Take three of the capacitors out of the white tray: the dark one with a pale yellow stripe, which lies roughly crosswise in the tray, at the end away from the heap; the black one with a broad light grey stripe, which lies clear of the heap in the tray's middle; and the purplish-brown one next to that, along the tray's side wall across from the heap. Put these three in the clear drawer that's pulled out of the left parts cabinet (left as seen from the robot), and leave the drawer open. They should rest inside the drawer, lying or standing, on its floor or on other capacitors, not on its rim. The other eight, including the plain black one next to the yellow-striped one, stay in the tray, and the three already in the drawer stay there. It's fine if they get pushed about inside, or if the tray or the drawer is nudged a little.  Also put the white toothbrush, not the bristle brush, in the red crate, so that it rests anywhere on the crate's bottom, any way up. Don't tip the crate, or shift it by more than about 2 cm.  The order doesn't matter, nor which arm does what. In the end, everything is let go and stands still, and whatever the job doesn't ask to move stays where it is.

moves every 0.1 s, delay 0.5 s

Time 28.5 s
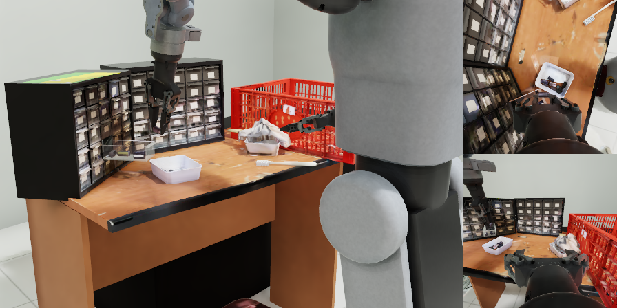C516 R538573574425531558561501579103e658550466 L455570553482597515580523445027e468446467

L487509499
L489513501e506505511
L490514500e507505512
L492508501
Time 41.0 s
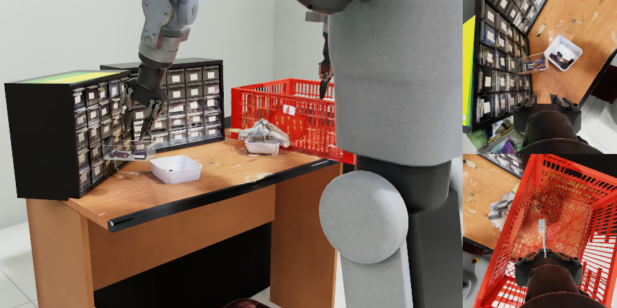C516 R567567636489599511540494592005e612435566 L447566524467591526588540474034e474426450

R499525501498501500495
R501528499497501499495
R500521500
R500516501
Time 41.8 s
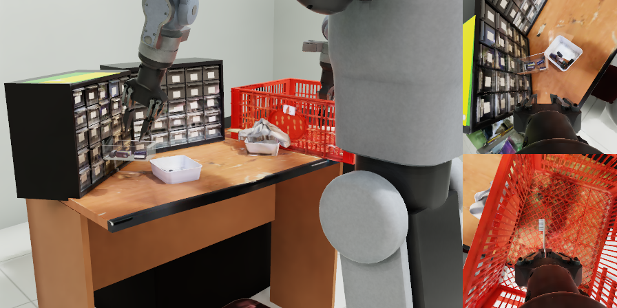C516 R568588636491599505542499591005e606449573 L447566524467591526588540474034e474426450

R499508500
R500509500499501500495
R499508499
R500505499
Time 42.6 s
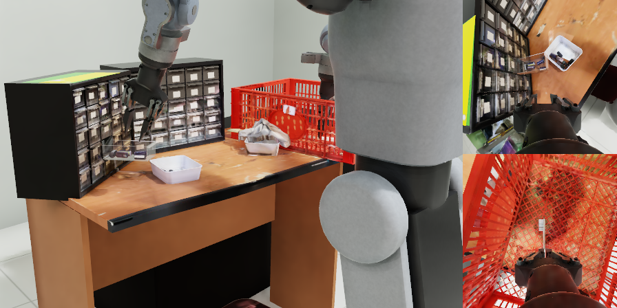C516 R568596636492600503543501590005e603455576 L447566524467591526588540474034e474426450

R499501500500499500523
R500501500500500500518
R501501499500500500505
R501488499501500500500
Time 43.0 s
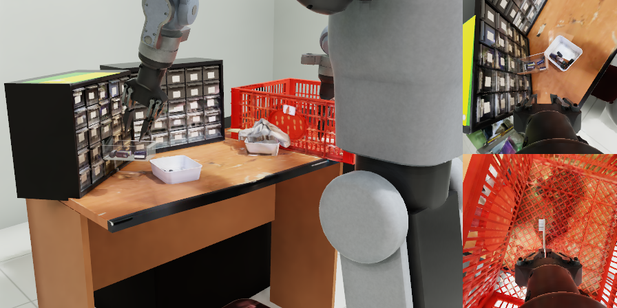C516 R568597636492600503543501590005e603456576 L447566524467591526588540474034e474426450

R501476499502500500500
R499460501504500501500
R500451499505500502500
R500446499506500502500
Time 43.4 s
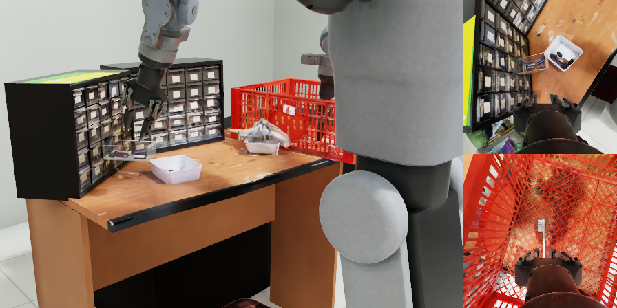C516 R567597636492600503543501590026e603455576 L447566524467591526588540474034e474426450

R501446498506500502500
R500448497505499502500e527470478
R500448498505500501500e526473478
R499459498504500501500
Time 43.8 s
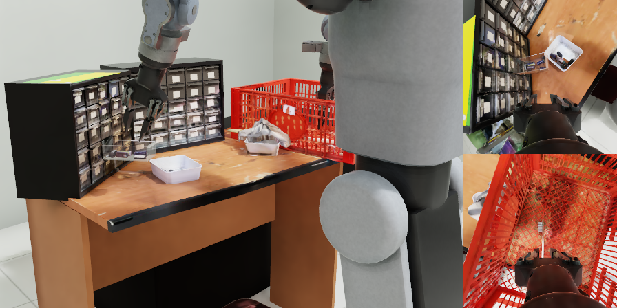C516 R567587637491599506543498590027e606449573 L447566524467591526588540474034e474426450

R499469498503499502500
R502486498
R501496499
R502502498
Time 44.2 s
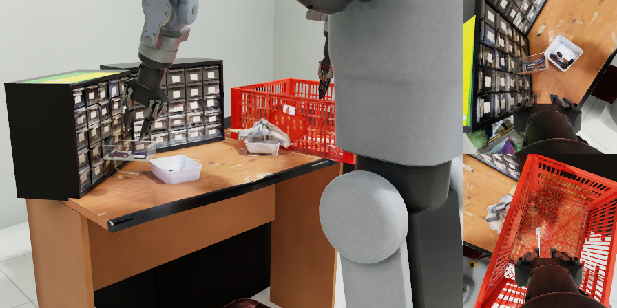C516 R567562637489598516543491590027e616433564 L447566524467591526588540474034e474426450

R502502498
R502501499
hold
hold
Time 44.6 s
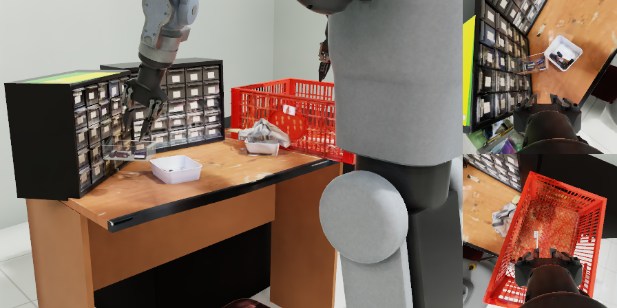C516 R567551637486597519543488590027e621427559 L447566524467591526588540474034e474426450

hold
hold
hold
hold
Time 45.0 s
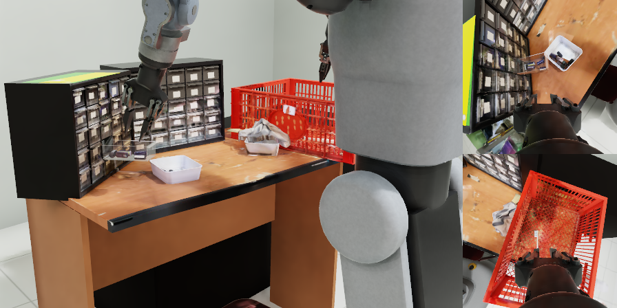C516 R567551636486597519543488590027e621427559 L447566524467591526588540474034e474426450

hold
hold
hold
hold
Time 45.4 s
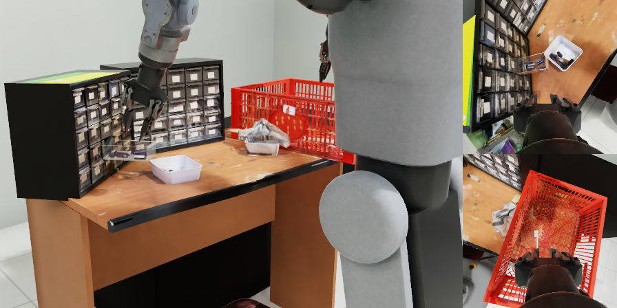C516 R567551636487597519543488590027e621427559 L447566524467591526588540474034e474426450

hold
hold
hold
hold
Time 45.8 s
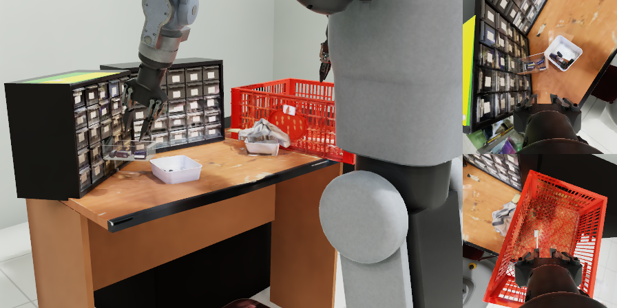C516 R567551636487597519543488590027e622427559 L447566524467591526588540474034e474426450

done
